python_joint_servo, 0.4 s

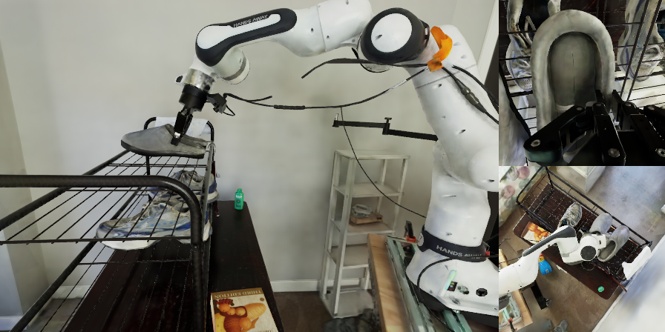R joints 0 27 0 -80 23 120 -35, 756 73 370, 22 35 -91, -46 86 22, 15. Camera 288 682 510, 33 -90 -27, -93 -36 5
arm.servo_j([-0.008, 0.478, 0.005, -1.398, 0.399, 2.087, -0.607])
arm.gripper.move(0.015)

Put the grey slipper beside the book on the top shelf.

arm.servo_j([0.010, 0.503, -0.006, -1.379, 0.370, 2.103, -0.567])
arm.gripper.move(0.000)
